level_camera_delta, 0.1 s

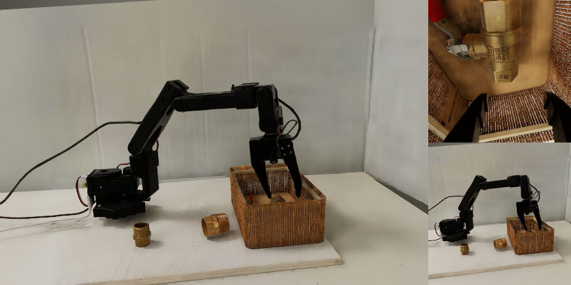R 94 206 539, 5 100 -5, 99 -5 -12, 36. Camera 272, -1 22 98, 100 6 0

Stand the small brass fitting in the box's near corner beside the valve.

R490467500497501490499
